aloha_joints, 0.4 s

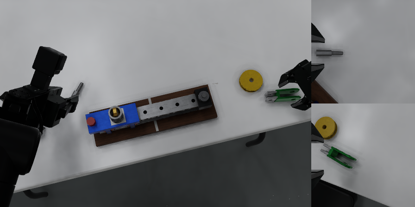R joints -15 -48 36 -100 -141 -10 -71, 390 -274 85, 9 14 -99, -93 -33 -13, 47. L joints -19 30 -27 -87 10 54 -26, 482 230 61, 40 -30 -86, -60 -80 0, 38. Camera 212 70 825, 27 -5 -96, -19 -98 0
[-0.327, 0.519, -0.464, -1.524, 0.167, 0.943, -0.460, 0.35, -0.253, -0.834, 0.635, -1.740, -2.465, -0.180, -1.234, 0.44]

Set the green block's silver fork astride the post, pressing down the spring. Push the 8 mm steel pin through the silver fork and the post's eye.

[-0.320, 0.522, -0.459, -1.530, 0.169, 0.941, -0.459, 0.35, -0.241, -0.725, 0.491, -1.581, -2.640, -0.386, -1.261, 0.45]
